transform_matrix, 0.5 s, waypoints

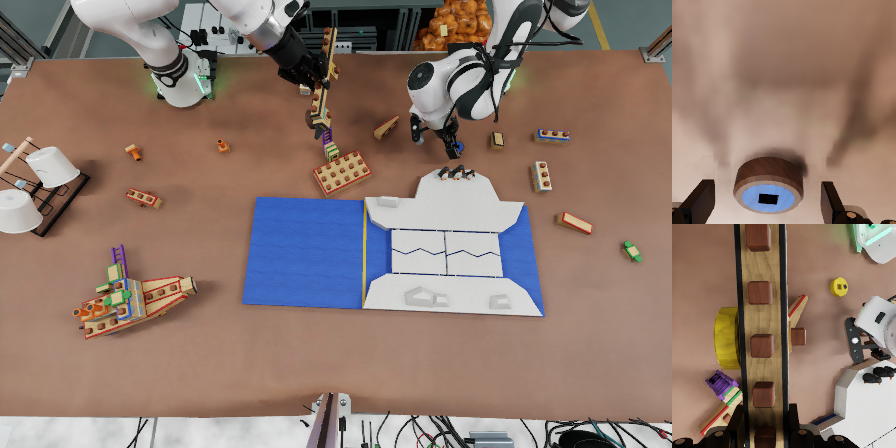R 228 -23 285, -4 49 -87, 18 86 48, 32. L 237 399 20, 0 51 -86, -100 0 0, 77. Camera 826 30 936, -33 -2 -94, 0 100 -2
right matrix: -0.982 0.185 -0.036 0.228 0.143 0.857 0.495 -0.023 0.122 0.481 -0.868 0.285; gripper: 0.032
left matrix: -0.001 -1.000 -0.004 0.237 -0.863 -0.001 0.505 0.399 -0.505 0.004 -0.863 0.020; gripper: 0.077

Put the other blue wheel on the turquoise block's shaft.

right matrix: -0.982 0.183 -0.035 0.228 0.142 0.858 0.494 -0.023 0.121 0.480 -0.869 0.286; gripper: 0.000
left matrix: 0.008 -1.000 -0.007 0.238 -0.863 -0.010 0.505 0.402 -0.505 0.002 -0.863 0.019; gripper: 0.078
